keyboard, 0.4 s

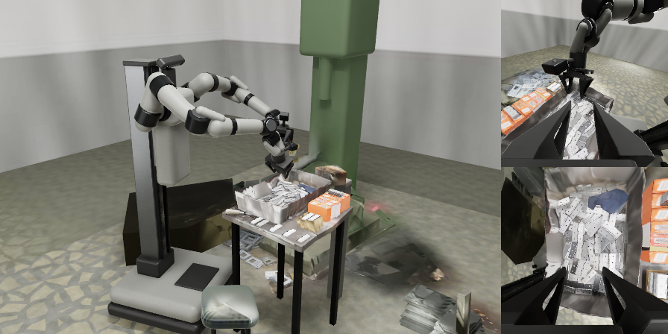R 128 673 1766, 12 89 45, 76 21 -62, 59. L 129 574 1885, -21 23 -95, -98 -9 19, 36. Camera 832, 0 34 94, 100 0 0

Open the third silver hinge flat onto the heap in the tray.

R> a6 r4 s17 k2 l2
